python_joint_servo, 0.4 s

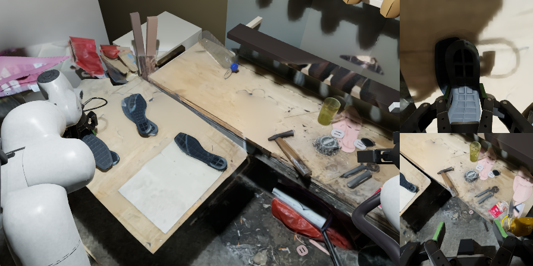R joints -3 -62 -8 -159 -4 126 -4, 348 -369 391, 47 -1 -88, -2 -100 0, 86. L joints 19 42 -2 -93 -1 134 -25, 658 498 32, -1 -5 -100, 71 -70 3, 48. Camera -29 80 1087, 55 -1 -83, -3 -100 0
right.servo_j([-0.059, -1.079, -0.135, -2.782, -0.070, 2.192, -0.073])
right.gripper.move(0.086)
left.servo_j([0.336, 0.738, -0.039, -1.622, -0.021, 2.336, -0.444])
left.gripper.move(0.048)

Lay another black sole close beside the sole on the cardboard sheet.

left.servo_j([0.251, 0.533, -0.046, -1.821, -0.013, 2.320, -0.562])
left.gripper.move(0.008)
